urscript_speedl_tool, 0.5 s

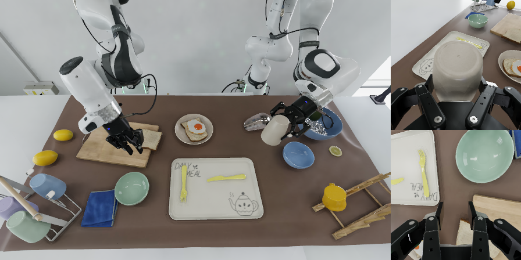R -216 610 345, 30 93 -23, -95 31 4, 39. L 310 574 411, -72 54 -44, -52 0 85, 75. Camera 795, 1 81 59, 100 -1 0

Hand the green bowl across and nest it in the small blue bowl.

speedl(in_tool([0.079, 0.133, 0.115, -0.17, -0.08, 0.66]), a=5) # right
rq_move(138) # right
speedl(in_tool([-0.092, -0.223, -0.156, 0.44, -0.01, -0.30]), a=5) # left
rq_move(155) # left
